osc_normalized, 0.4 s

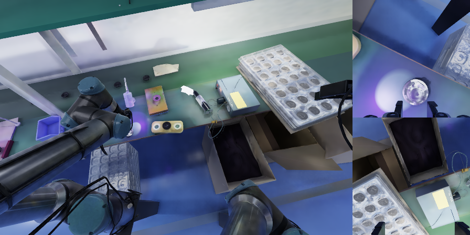R 376 -370 405, 47 3 -88, 2 100 5, 88. L 385 374 85, 1 1 -100, -72 69 0, 34. Camera 77 -6 749, 49 14 -86, 14 -99 -8

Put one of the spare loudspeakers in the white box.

[0.000, 0.000, 0.000, 0.000, 0.000, 0.000, -1.00, 0.000, 0.002, 0.005, 0.002, -0.003, 0.000, 0.21]
